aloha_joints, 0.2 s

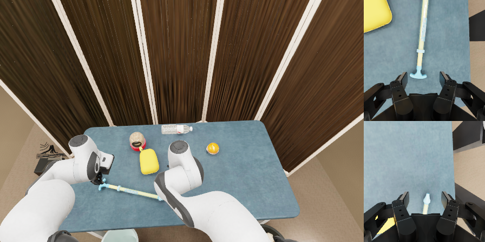R joints 11 -26 21 -153 11 127 73, 322 -47 234, -2 -1 -100, -100 9 2, 60. L joints 4 -21 11 -154 6 132 62, 373 348 212, -1 1 -100, -99 12 1, 60. Camera -42 -45 1160, 63 -2 -77, -2 -100 0
[0.075, -0.373, 0.187, -2.687, 0.107, 2.307, 1.074, 0.71, 0.193, -0.448, 0.367, -2.664, 0.200, 2.213, 1.278, 0.71]

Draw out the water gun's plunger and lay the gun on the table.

[0.080, -0.308, 0.212, -2.679, 0.110, 2.367, 1.116, 0.71, 0.200, -0.370, 0.431, -2.639, 0.200, 2.280, 1.373, 0.71]
